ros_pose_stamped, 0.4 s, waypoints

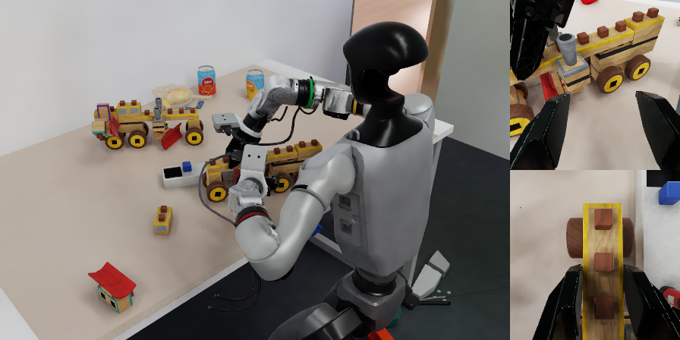R 342 103 92, 23 48 -84, 91 -42 1, 31. L 223 100 108, 56 -77 -30, -81 -59 1, 54. Camera -525 738 754, 65 -54 -54, -64 -77 -1
right_pose: {position: {x: 0.3421, y: 0.1034, z: 0.0925}, orientation: {x: -0.808, y: -0.519, z: -0.238, w: 0.146}}
right_gripper: {position: 0.0313}
left_pose: {position: {x: 0.2232, y: 0.0999, z: 0.1083}, orientation: {x: 0.718, y: -0.363, z: 0.527, w: 0.272}}
left_gripper: {position: 0.0541}

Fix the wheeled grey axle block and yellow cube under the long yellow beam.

right_pose: {position: {x: 0.3440, y: 0.1042, z: 0.0900}, orientation: {x: -0.809, y: -0.515, z: -0.239, w: 0.156}}
right_gripper: {position: 0.0171}
left_pose: {position: {x: 0.2232, y: 0.1000, z: 0.1082}, orientation: {x: 0.719, y: -0.362, z: 0.527, w: 0.272}}
left_gripper: {position: 0.0543}
